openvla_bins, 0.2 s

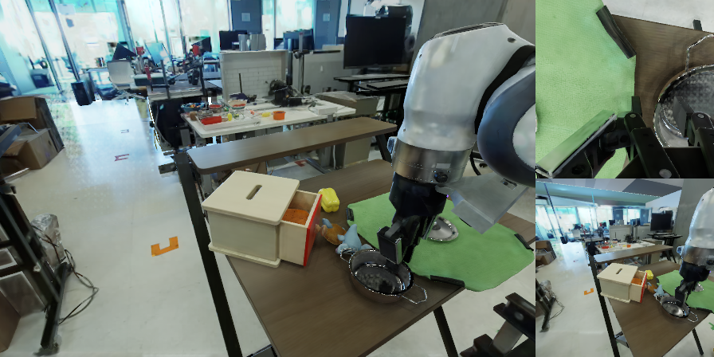R 228 140 450, 3 89 46, -80 30 -52, 36. Camera 369, -3 -89 -46

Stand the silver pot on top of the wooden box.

128 128 128 128 128 128 103
